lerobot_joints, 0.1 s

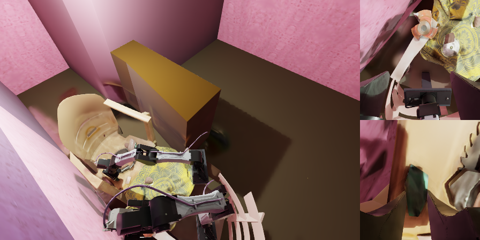R joints -3 176 142 -31 -3 26, 588 -163 40, 40 2 -91, -44 -87 -21, 28. L joints 11 85 111 -88 6 9, 272 187 545, 49 -2 -87, 0 -100 2, 87. Camera 136 265 1327, -3 -58 -82, -100 5 0
{"right_j1.pos": -3.3, "right_j2.pos": 176.5, "right_j3.pos": 141.7, "right_j4.pos": -31.5, "right_j5.pos": -2.6, "right_j6.pos": 26.1, "right_grip.pos": 32, "left_j1.pos": 10.5, "left_j2.pos": 84.9, "left_j3.pos": 111.4, "left_j4.pos": -87.9, "left_j5.pos": 6.3, "left_j6.pos": 8.8, "left_grip.pos": 100}

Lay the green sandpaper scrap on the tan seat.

{"right_j1.pos": -3.1, "right_j2.pos": 175.8, "right_j3.pos": 141.0, "right_j4.pos": -30.3, "right_j5.pos": -3.7, "right_j6.pos": 26.4, "right_grip.pos": 11, "left_j1.pos": 10.5, "left_j2.pos": 84.9, "left_j3.pos": 111.4, "left_j4.pos": -87.9, "left_j5.pos": 6.3, "left_j6.pos": 8.8, "left_grip.pos": 100}
